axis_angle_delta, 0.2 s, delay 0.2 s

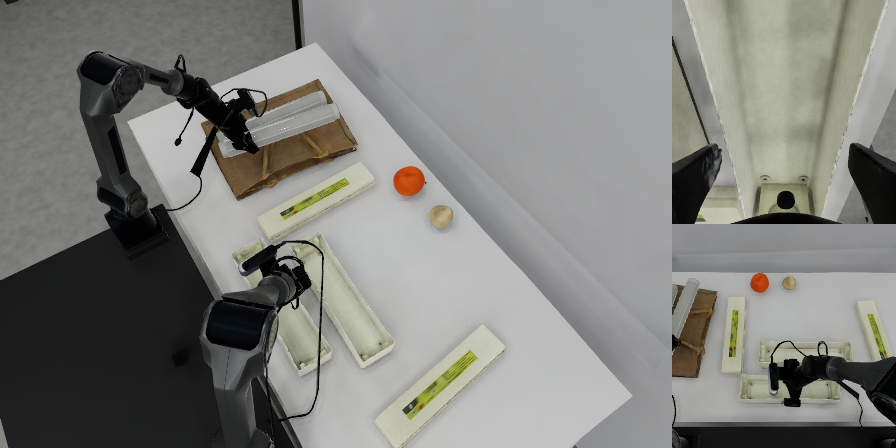R 201 -2 72, 0 37 -93, -100 -2 -1, 99. L 342 397 115, 42 -18 -89, 14 98 -13, 42. Camera 85 -472 1157, 26 44 -86, 86 -52 0

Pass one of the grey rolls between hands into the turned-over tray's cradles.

right position: 0.2 0.2 3.9; rotation: 0.52 -0.23 0.82 1.6; gripper: 10.0
left position: -3.3 -4.9 2.0; rotation: 0.30 -0.10 -0.95 9.7; gripper: 0.0
